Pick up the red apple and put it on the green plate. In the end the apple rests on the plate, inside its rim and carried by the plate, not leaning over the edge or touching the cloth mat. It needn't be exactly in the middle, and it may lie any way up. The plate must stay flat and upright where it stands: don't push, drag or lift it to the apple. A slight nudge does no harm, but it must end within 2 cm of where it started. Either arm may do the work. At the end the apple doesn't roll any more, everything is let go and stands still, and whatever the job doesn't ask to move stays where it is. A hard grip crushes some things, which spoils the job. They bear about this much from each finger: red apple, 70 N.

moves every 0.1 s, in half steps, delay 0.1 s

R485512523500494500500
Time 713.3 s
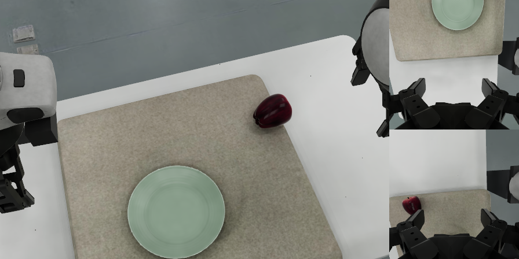C559 R562632337502600498520498402085e587546223 L442630311500600502520502402085e466547193

R469524545500490500500
R462532557500486500500
R454546569498484499500
R449554577496482501500
R446558582494480500500
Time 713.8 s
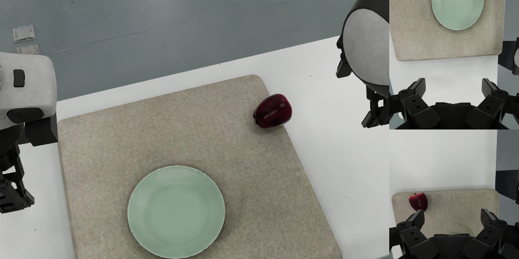C559 R558635344501600501525501403085e586544229 L442630311500600502520502402085e466547193

R457548564494484500500
R457550564494484500500
R455554564496484501500
R452558569498482501500
R460550555498484501500
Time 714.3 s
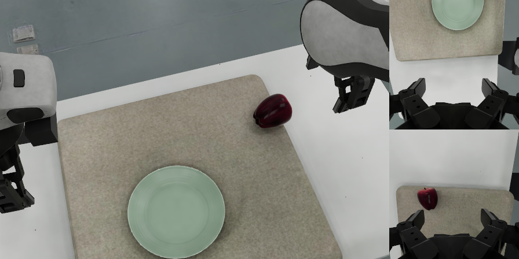C559 R550645356501600500535500406085e582539248 L442630311500600502520502402085e466547193

R460558555498484501500
R460564555498484501500
R460566555498484501500
R464562548498484501500
R471558541498486501500
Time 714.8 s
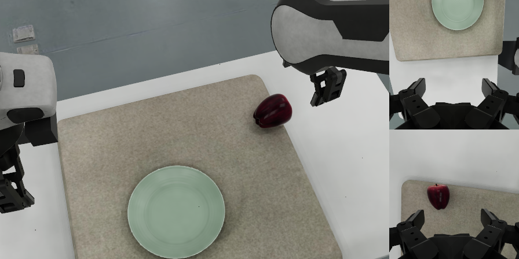C559 R545653364501600501542500409085e578539261 L442630311500600502520502402085e466547193

R475552534498488501500
R479544527498490501500
R483538522499490502500
R484532518499492502500
R485528516499492502500
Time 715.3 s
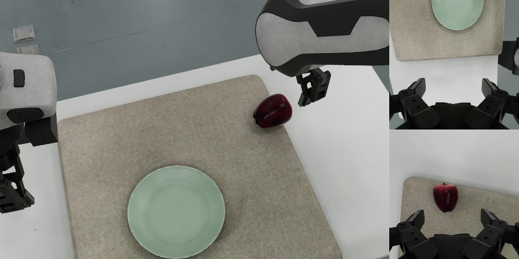C559 R542661369501600500546500411085e575540270 L442630311500600502520502402085e466547193

R485526514499492502500
R485526514499492502500
R487528515499494502500
R488524513
R489520509
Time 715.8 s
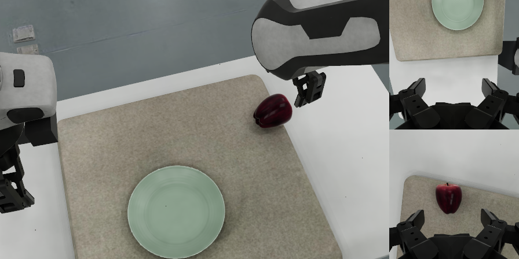C559 R541664370500600500549500413085e574541274 L442630311500600502520502402085e466547193

R489514507
R492510506
R492508506
R492510506
R492510506
